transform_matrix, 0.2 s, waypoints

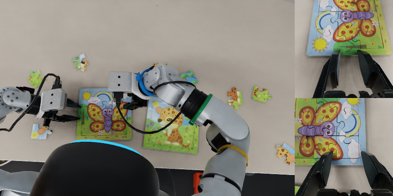R 268 47 19, -10 56 -82, 99 15 -1, 49. L 210 172 16, 11 -74 -67, -99 -15 1, 29. Camera 64 -44 672, 31 4 -95, 14 -99 0
right matrix: -0.120 0.988 -0.095 0.268 0.812 0.153 0.563 0.047 0.571 -0.010 -0.821 0.019; gripper: 0.049
left matrix: 0.107 -0.988 0.109 0.210 -0.658 -0.152 -0.737 0.172 0.745 0.007 -0.667 0.016; gripper: 0.029

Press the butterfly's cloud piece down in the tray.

right matrix: -0.123 0.989 -0.087 0.269 0.811 0.150 0.565 0.052 0.572 -0.001 -0.821 0.029; gripper: 0.016
left matrix: 0.137 -0.986 0.091 0.204 -0.670 -0.160 -0.725 0.175 0.730 0.038 -0.683 0.009; gripper: 0.030
